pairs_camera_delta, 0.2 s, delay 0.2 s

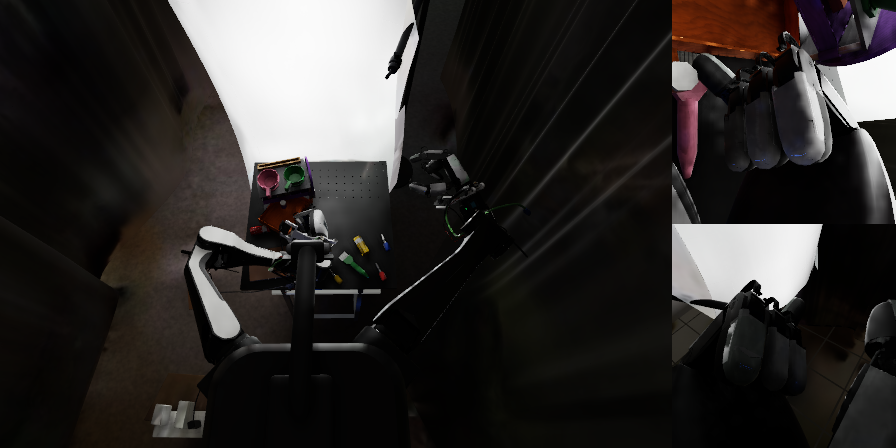R 225 -147 1084, -96 -8 -27, -5 99 -13, 60, tips 35 113 72, 37 29 79, 23 74 6, 39 72 -7, 54 70 -19. L -142 30 1237, -49 33 80, 36 -76 54, 17, tips 35 -96 73, 35 -51 75, 19 -74 13, 34 -73 -1, 48 -73 -14. Camera 1163, -1 -46 -89

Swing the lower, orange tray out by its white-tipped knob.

R: position x=+0 y=+0 z=+0 rotation rx=+0.1 ry=+0.1 rz=+0.0 grip=+6 thumb thumb_x=+0 thumb_y=+0 thumb_z=+0 index index_x=+0 index_y=+0 index_z=+0 | L: position x=+63 y=+10 z=-3 rotation rx=-6.5 ry=-7.9 rz=-14.1 grip=-7 thumb thumb_x=+0 thumb_y=+0 thumb_z=+0
